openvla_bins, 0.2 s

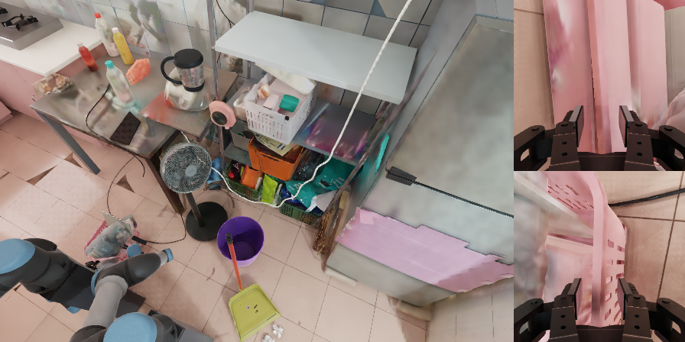R -812 519 1683, -44 25 86, 82 50 27, 34. L -1015 597 1625, 22 -19 96, 36 -90 -26, 34. Camera 1789, 0 -58 -81

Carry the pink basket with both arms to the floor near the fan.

141 119 101 128 128 128 109 121 133 98 128 128 128 109
